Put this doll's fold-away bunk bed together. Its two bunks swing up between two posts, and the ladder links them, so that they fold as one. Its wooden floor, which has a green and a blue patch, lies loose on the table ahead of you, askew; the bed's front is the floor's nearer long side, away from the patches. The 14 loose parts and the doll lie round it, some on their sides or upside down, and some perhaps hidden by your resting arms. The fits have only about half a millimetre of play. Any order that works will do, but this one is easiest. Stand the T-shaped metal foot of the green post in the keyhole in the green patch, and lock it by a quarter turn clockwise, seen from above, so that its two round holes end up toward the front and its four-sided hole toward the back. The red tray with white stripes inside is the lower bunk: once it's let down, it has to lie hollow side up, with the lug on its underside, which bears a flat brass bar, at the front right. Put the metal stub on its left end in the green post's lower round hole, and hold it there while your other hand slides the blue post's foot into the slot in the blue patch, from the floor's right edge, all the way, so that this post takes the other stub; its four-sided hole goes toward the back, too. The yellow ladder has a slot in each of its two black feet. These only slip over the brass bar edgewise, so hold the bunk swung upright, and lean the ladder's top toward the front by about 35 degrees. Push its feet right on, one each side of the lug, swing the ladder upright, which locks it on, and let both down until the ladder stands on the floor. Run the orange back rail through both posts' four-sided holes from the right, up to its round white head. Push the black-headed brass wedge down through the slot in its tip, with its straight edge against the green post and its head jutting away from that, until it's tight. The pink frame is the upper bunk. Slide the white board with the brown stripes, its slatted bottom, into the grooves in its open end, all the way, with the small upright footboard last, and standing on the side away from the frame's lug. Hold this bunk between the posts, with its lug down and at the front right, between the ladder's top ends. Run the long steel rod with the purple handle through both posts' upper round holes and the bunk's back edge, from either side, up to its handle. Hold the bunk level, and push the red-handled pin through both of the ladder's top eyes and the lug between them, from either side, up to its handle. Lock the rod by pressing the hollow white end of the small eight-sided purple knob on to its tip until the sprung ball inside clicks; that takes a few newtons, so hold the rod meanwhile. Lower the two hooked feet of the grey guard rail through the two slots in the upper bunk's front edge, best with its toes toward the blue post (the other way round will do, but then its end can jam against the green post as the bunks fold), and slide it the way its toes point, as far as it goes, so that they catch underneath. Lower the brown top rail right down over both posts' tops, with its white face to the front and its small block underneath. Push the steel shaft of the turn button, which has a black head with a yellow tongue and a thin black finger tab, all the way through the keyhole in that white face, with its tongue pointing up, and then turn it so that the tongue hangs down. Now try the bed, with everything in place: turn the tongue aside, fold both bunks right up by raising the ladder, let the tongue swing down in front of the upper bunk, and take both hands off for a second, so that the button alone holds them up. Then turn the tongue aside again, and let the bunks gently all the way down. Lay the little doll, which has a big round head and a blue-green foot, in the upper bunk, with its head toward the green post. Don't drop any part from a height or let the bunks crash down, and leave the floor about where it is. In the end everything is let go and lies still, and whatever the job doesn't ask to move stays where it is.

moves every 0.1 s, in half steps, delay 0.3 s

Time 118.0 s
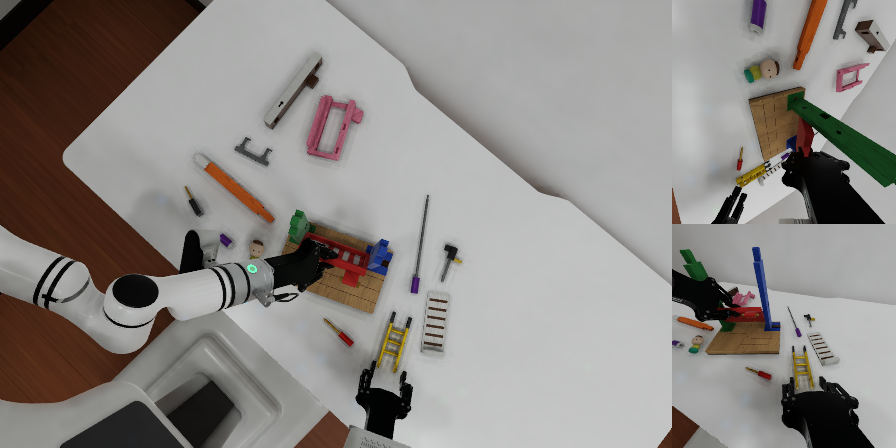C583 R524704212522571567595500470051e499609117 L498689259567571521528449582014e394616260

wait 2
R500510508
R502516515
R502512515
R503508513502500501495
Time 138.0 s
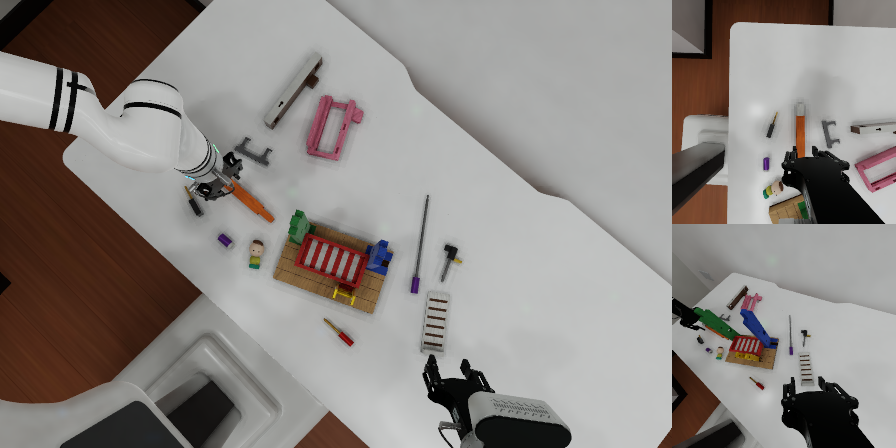C583 R542673220494587548598514487047e539583130 L450698293499600502563499578035e410581291

L503516497
L502516499
L502514499
L502508501
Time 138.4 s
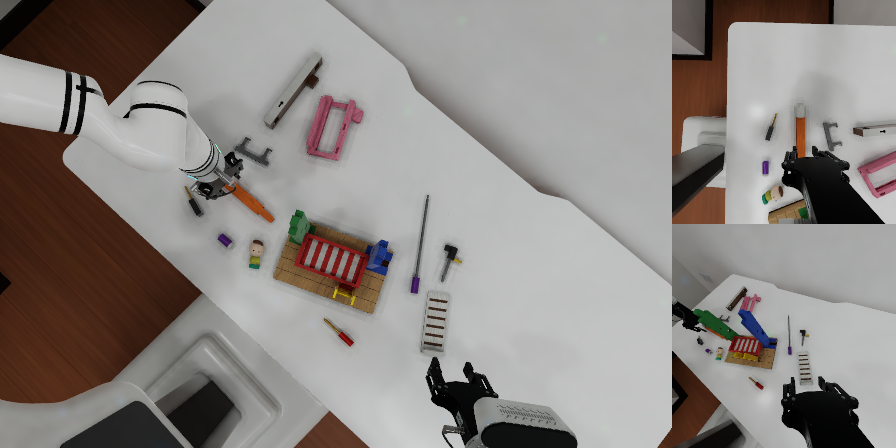C583 R543673219494587548598514486047e539583129 L450700294498600502563500578035e411582291

hold
hold
hold
hold
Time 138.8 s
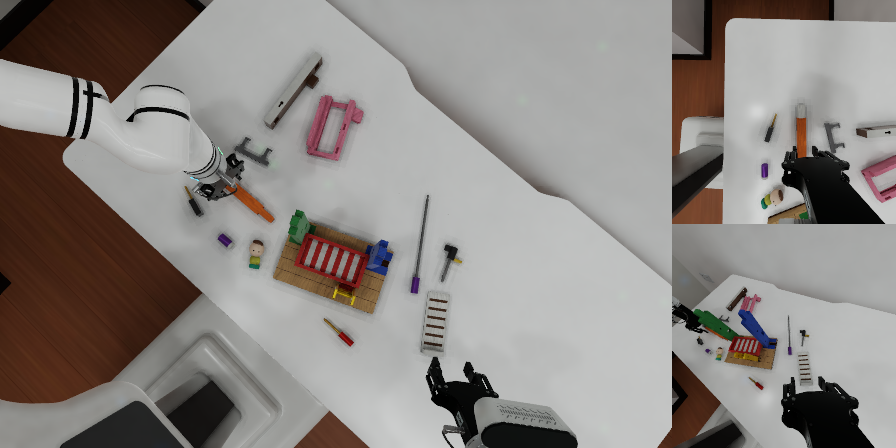C583 R543673219494587549598514486047e539582129 L450702294498600502563500578035e411584290

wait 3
L501512498498500501500
L501522498
L501516496
L501512496500498500496
L500514500
L499516502
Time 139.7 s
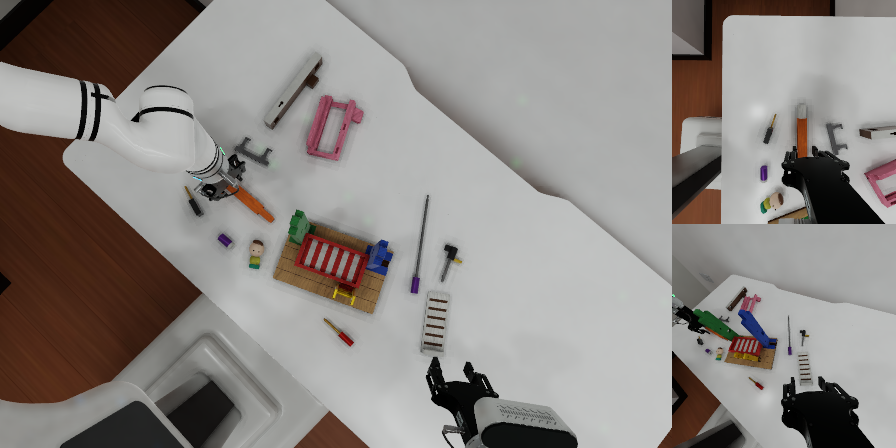C583 R543673219494587549598514486047e539582129 L450705294498600501563501577035e412586289

L499510502
L500510500
L500512500
L499508498
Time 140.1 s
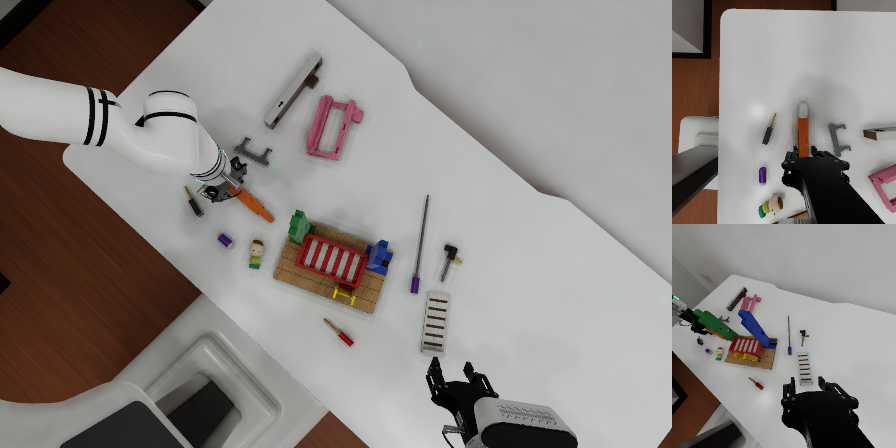C583 R543673219494587549598514486047e539582129 L450707294498600501563501578032e413588288

L499506498
L500504500
L499504502500500500492
L500502500500500500492
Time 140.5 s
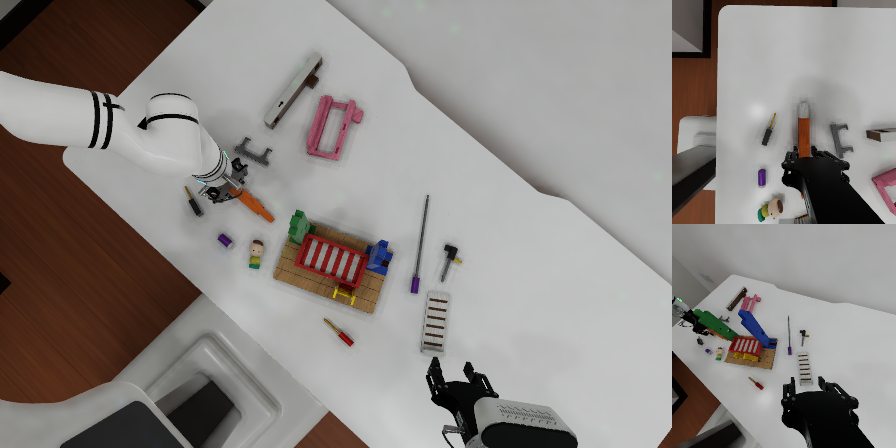C583 R543673219494587549598514486047e539582129 L450709294498600501563501578032e414589287

L500502500500500500472
L500502500500500500475
L500500500500500500481
L500500500500500500481
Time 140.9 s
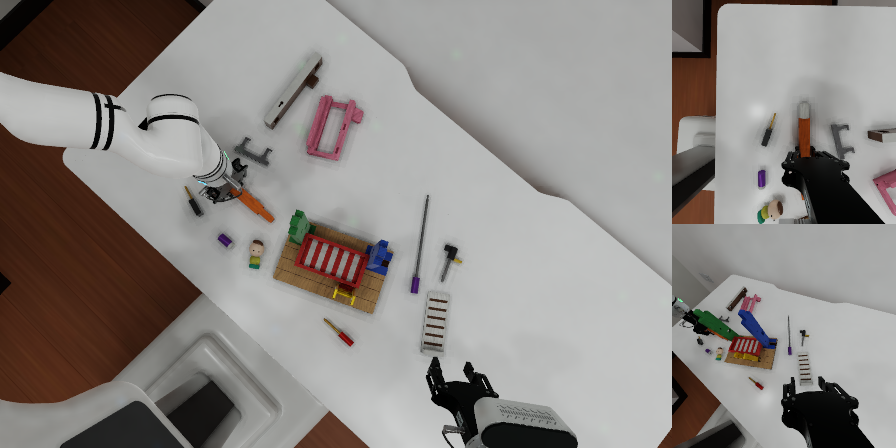C583 R543673219494587549598514486047e539582129 L450710294498600501563501578023e414590287

L500500500500500500481
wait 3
L500478500
L500454500
L508436510504498495490
L518428517505496489490
L518432517506496487490
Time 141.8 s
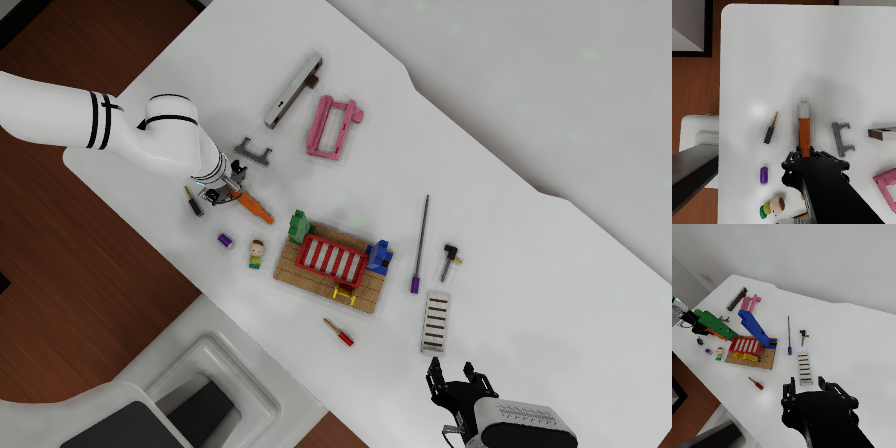C583 R543673219494587549598514486047e539582129 L450707292498600500562501578020e413588288

L525436521505492483490
L534436522504490478490
L531438523506488479490
L530440520506488479490
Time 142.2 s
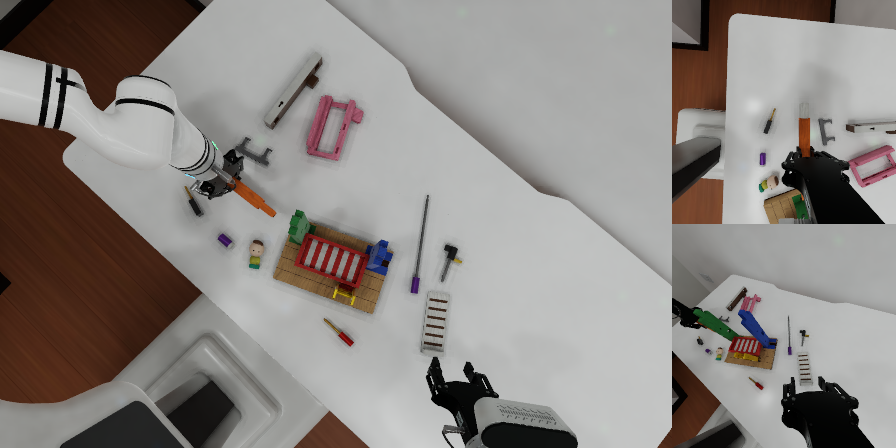C583 R543673219494587549598514486047e539582129 L453694294506600502559495580020e407579292

L534438520504488478490
L530446520503488480490
L532446521501488480490
L535442518500486477490
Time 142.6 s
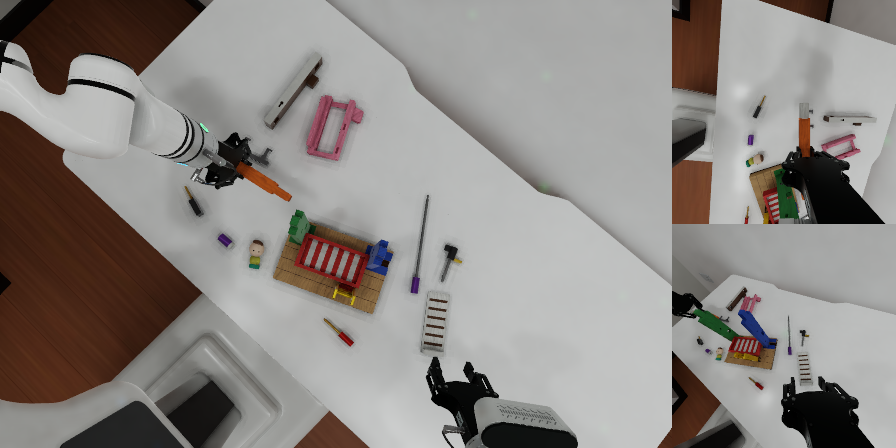C583 R543673219494587549598514486047e539582129 L461682297521598506550484585021e399571294

L532446519501486480490
L529448516501486482490
L536442514497482481490
L534448513496484482490
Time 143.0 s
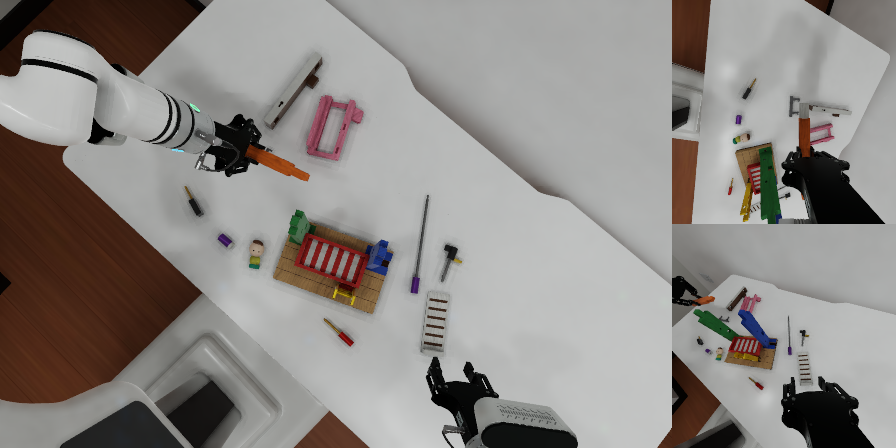C583 R543673219494587549598514486047e539582129 L468671300536593509538477590021e393567294

L535450509495482486490
L538446506493476488490
L532456505496484491490
L531458502494482492490
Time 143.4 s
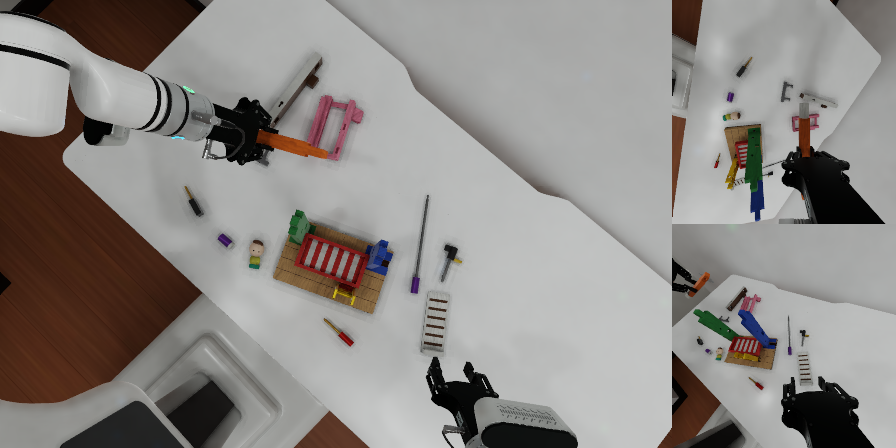C583 R543673219494587549598514486047e539582129 L475660302546588512523475594021e389564294

L537450500488472491490
L545444494488470491490
L540452490487470494490
L539456488486470496490
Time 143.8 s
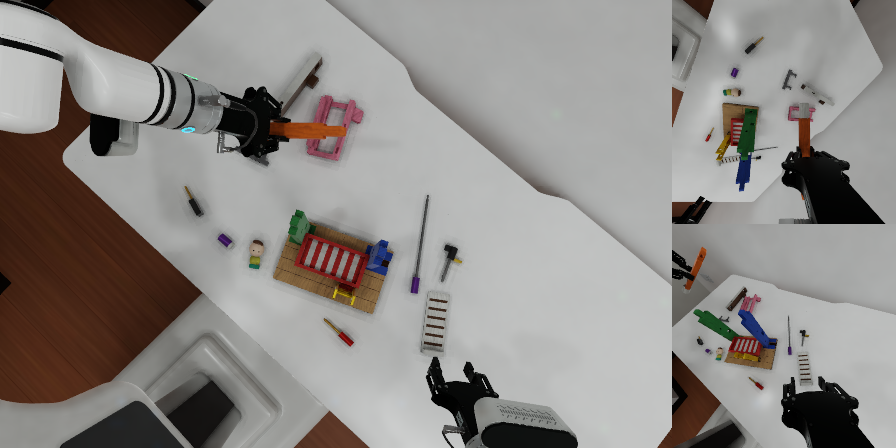C583 R543673219494587549598514486047e539582129 L482651303550585515504481598021e391562294

L537458485486470496490
L536462483488470499490
L534464482488470499490
L534466480488470499490
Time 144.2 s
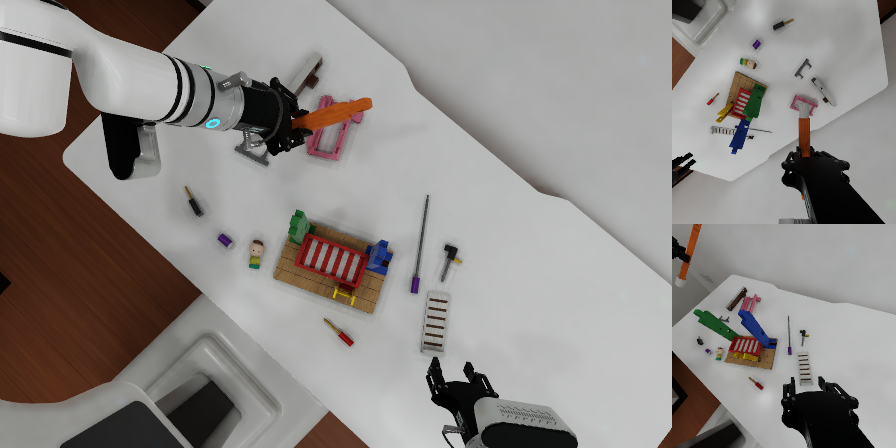C583 R543673219494587549598514486047e539582129 L490642301549585518479492597021e398560295

L532470480487468501490
L531472477487468501490
L532472475487470501490
L530476475489470501490
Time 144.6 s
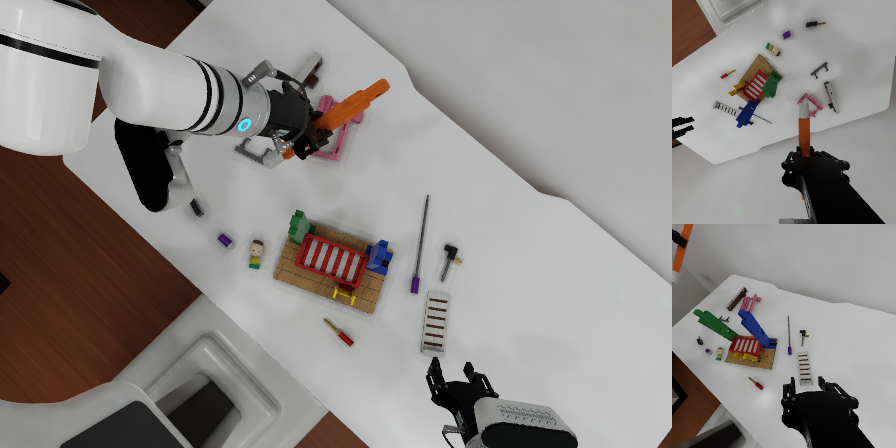C583 R543673219494587549598514486047e539582129 L496635298545587521455502589021e408558295

L532476475489468501490
L535480472487468501490
L539482471488468499490
L542490466488468497490
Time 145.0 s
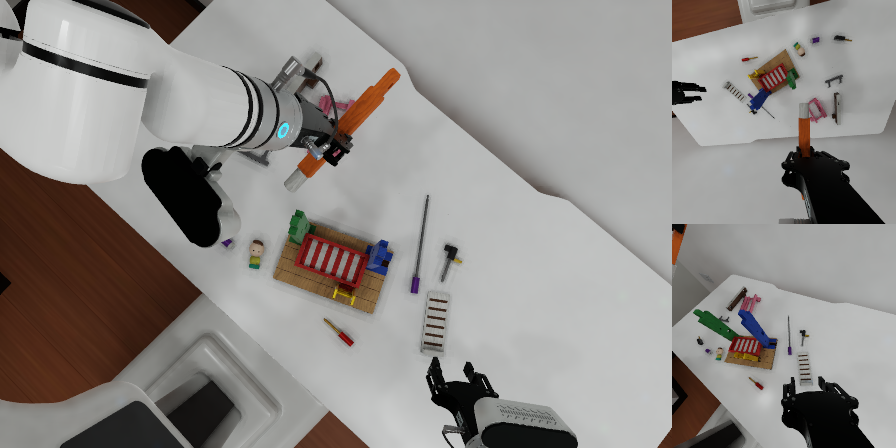C583 R543673219494587549598514486047e539582129 L501631293539589523433510574020e420556293

L545496463489468495490
L552512462490476491490
L556524461489482489490
L544526466490486491490
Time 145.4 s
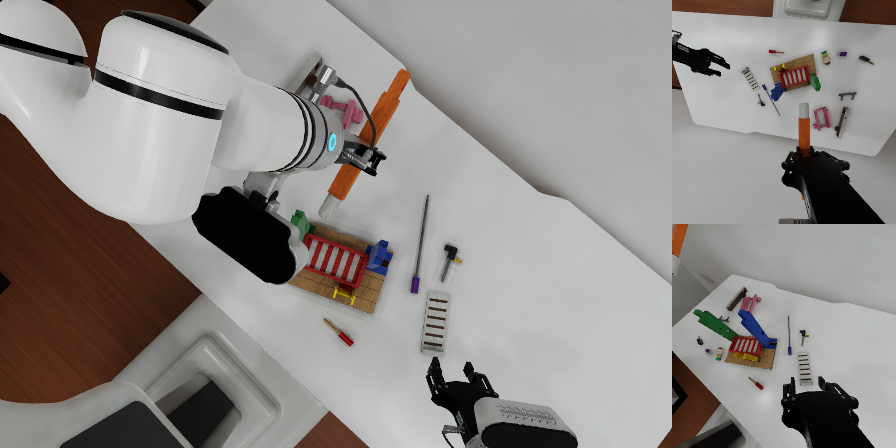C583 R543673219494587549598514486047e539582129 L509628288534591524417517553020e431555288

R492496512503504497500 L541534472493496488490
R484494527506508493500 L542546474495504482490
R474494534506506493500 L538558473495508482490
R482498520 L522538481496506491490
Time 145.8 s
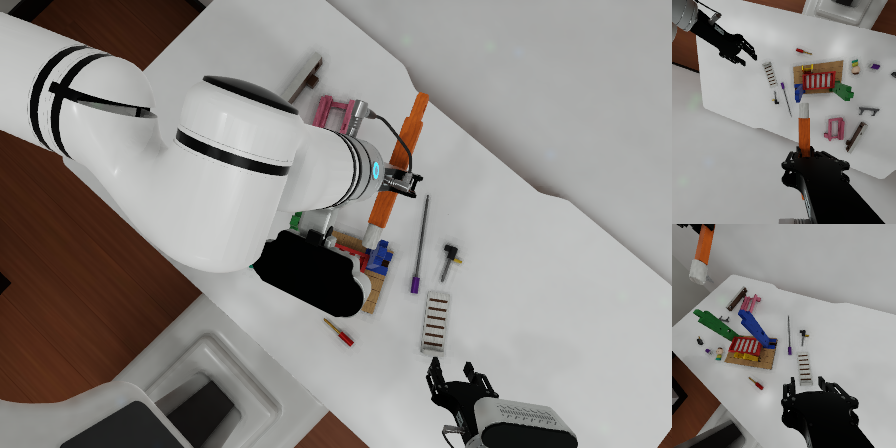C583 R544673220495587549598514485047e539583129 L519632281538590522413528540020e438559284

R477492533504508493495 L519538482497508489490
R469488552507516489495 L531546484499514481490
R457484561511512489500 L524556482498514483490
R460486557509514488495 L526552480499514481490
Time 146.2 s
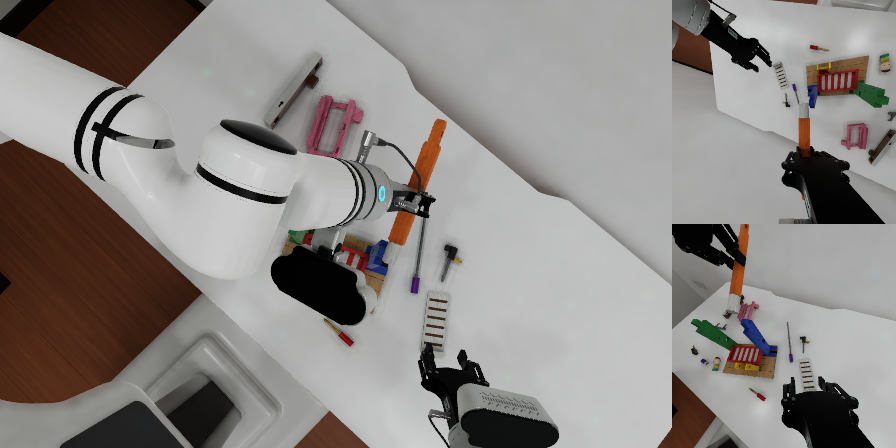C583 R541672225502586551597510478047e537588130 L526641277549585517418538543020e436567284

R458484563511516489495e460572555 L528554481498516479490
R456484565511514491500 L524554482496514482490
R469492554508510492500 L520548487498512483490
R478500542507506496500 L521538485500510484490
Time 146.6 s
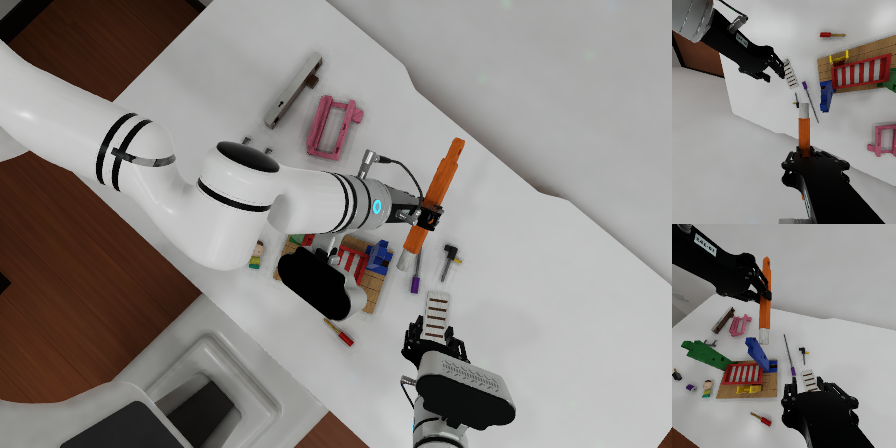C583 R535669236517582555594503466040e530601137 L533651274562577511430549551021e432578285

R486506529502504499500 L516534488499508487490e492528490
R490506522502504499500 L513528489498508491490e496518491
R491504518 L511518497500504494490
R494508513 L507516496500502494490
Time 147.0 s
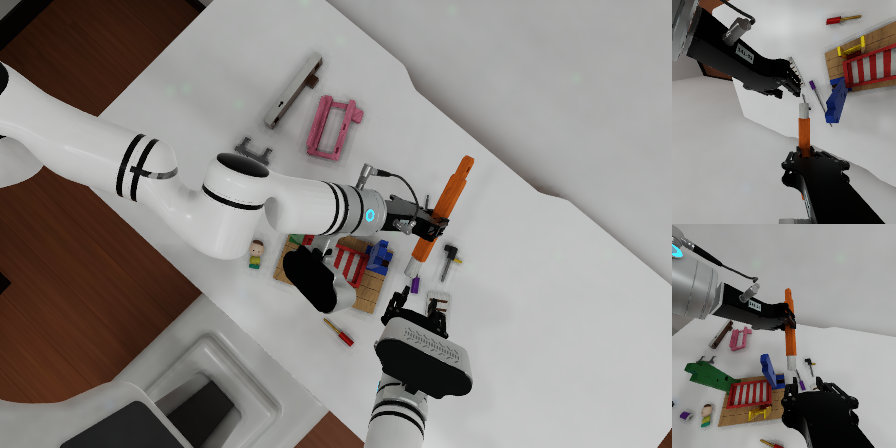C583 R531668245526578558591500459039e524610146 L537660271572569505441557557021e427588283

R499508510 L508512494500504494490
R501508511 L507512496500504494490
R501510511 L507512496502504494490
R499510510 L505514495501504496490
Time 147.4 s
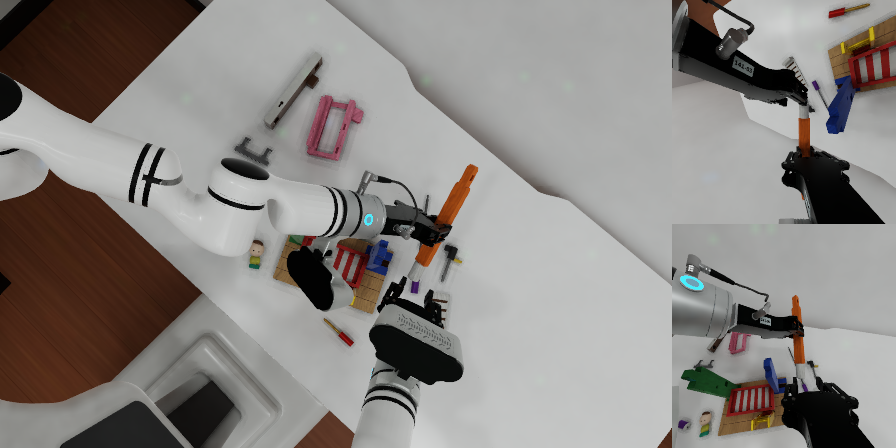C583 R530670248527577558591500458039e522612149 L539663270576565502446560559021e426592281

R500508508 L505512495
R498502506 L503506497
L503502497
hold
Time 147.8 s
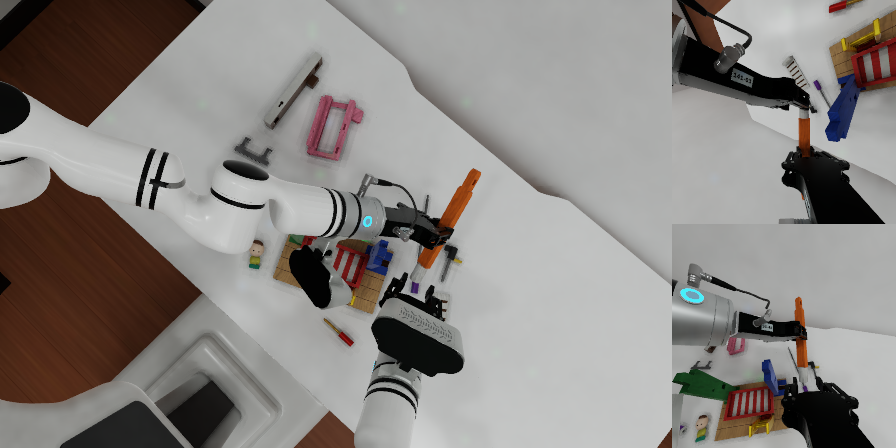C583 R531672250527577558591500458039e522612150 L540666270578563501450562560021e426594280

hold
hold
hold
hold
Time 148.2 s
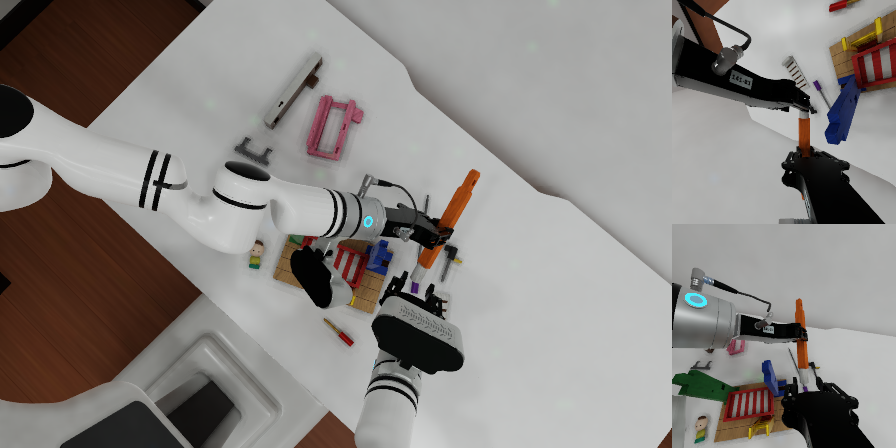C583 R531672250527577558591500458039e522612150 L541667270578563501450562560021e427594279

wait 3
R504510507498502499500
R507518512
R508512510
R508510508501500498491
R508512510500500500491
R506512510500500500494
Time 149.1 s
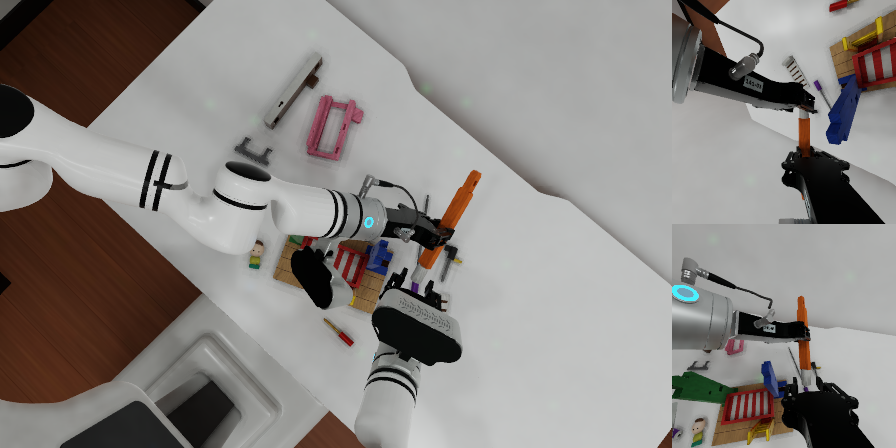C583 R531674252527577557590500457039e521612152 L541666269578562501450562560021e427594279

R502504507
R505504505
R506508508
R505508505
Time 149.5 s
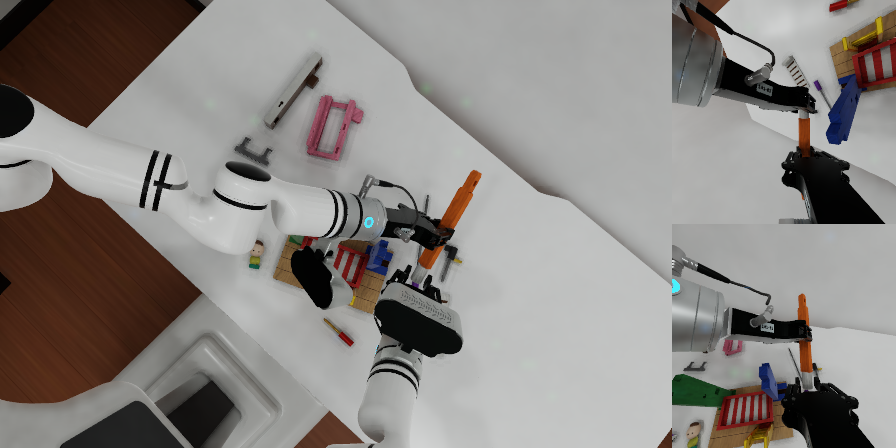C583 R532676253527577557591500458030e521613154 L541666269578562501450562560021e427594279

R503504503
R505502504
R506502502500502500493
R503500503500502500493
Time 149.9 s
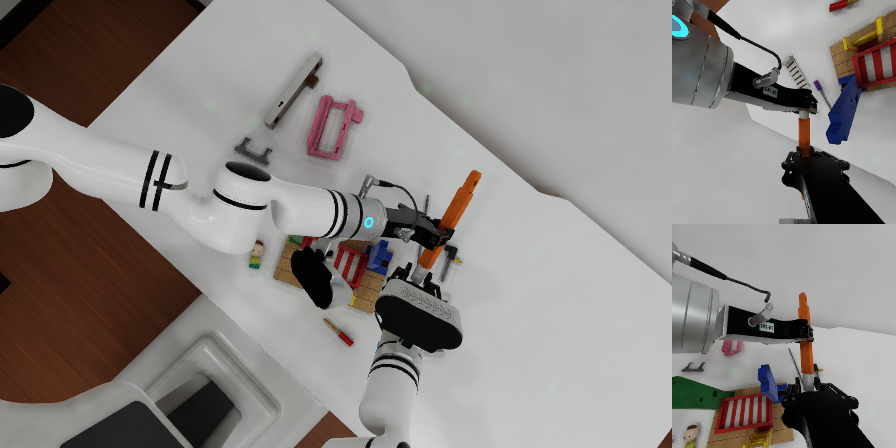C583 R532677254527577557591500458030e521613154 L541666269578562501450562560021e427594279

R504500501500500500473
R504500501500500500477
R501500502502500501483
R501498502502500501483
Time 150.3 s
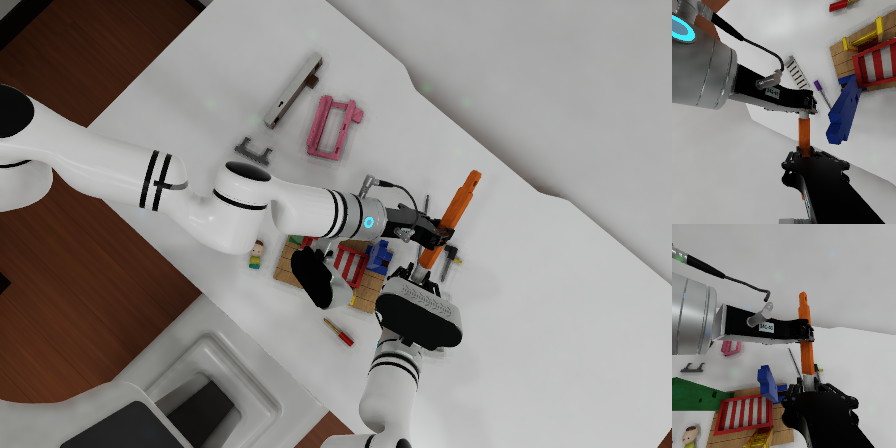C583 R533678255527577557590499457021e521613155 L541666269578562501450562560021e427594279

R502498501500500500483
R500498500
R499500502
R499500502
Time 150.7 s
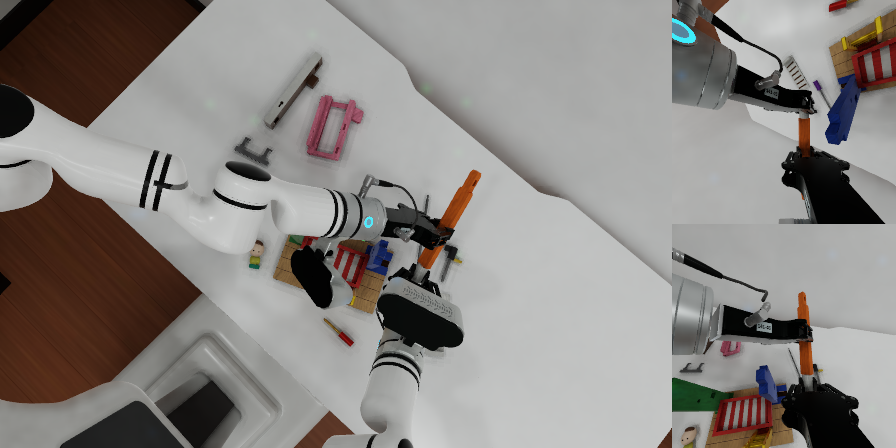C583 R533678255527577557590500457018e521613155 L541667269578563501450562560021e427594279

hold
L500498500501500498514
L500498500501500498507
R507504498500490494490 L480486499498500499510
R518508495497480489490 L460472502
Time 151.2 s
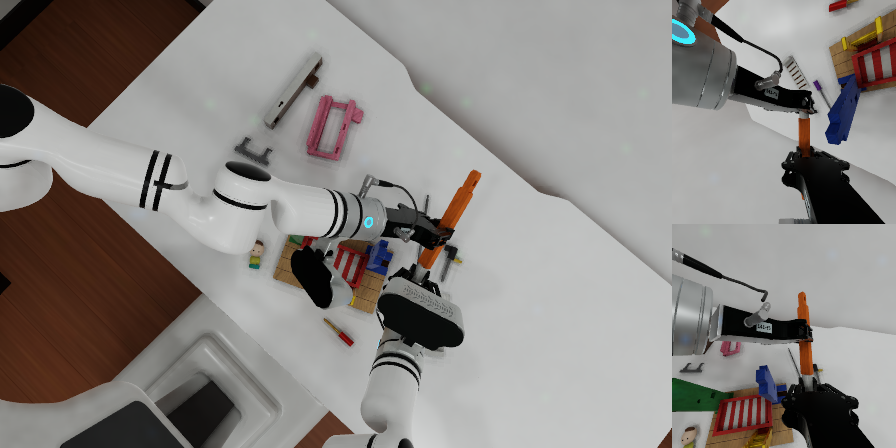C583 R533678255527577557590500457018e521613155 L541666270578562501450562561021e426594280

R528514489494474484490 L451460505507508504505
R533514486493470481490 L448456507514518508500
R534512489493470481490 L463468513520526510500
R538510490493470479490 L484476514520530510500
